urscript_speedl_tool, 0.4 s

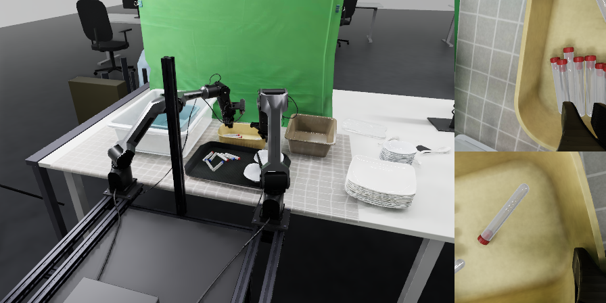R 182 717 1356, 10 94 32, 89 6 -45, 8. L 18 681 1443, 20 92 33, -6 35 -93, 18. Camera 774, 0 50 87, 100 0 0

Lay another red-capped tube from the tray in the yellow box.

speedl(in_tool([0.000, 0.000, 0.000, 0.00, 0.00, 0.00]), a=5) # right
rq_move(250) # right
speedl(in_tool([0.002, 0.101, -0.036, -0.25, 0.06, 0.43]), a=5) # left
rq_move(209) # left
